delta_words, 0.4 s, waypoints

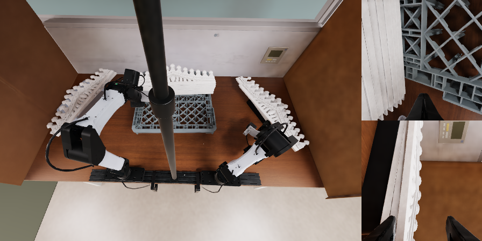R 486 754 414, 41 12 90, 6 -99 11, 46. L -207 661 520, 9 86 51, 4 51 -86, 0. Camera 863, 0 86 50, 100 0 0

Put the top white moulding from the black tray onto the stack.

R right 58 down 5 near 150 tipaway 4 ccw 3 L right 0 tipaway 0
